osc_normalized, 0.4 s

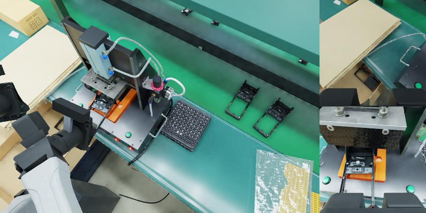R 261 191 154, 77 8 -63, 10 -99 0, 3. L 202 399 205, 53 46 -72, 66 -75 0, 12. Camera 202 -94 745, 37 22 -90, 51 -86 0

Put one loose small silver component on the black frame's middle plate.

[0.036, 0.075, -0.014, 0.003, -0.003, -0.025, 1.00, -0.001, 0.003, -0.007, -0.002, 0.006, 0.010, 0.66]
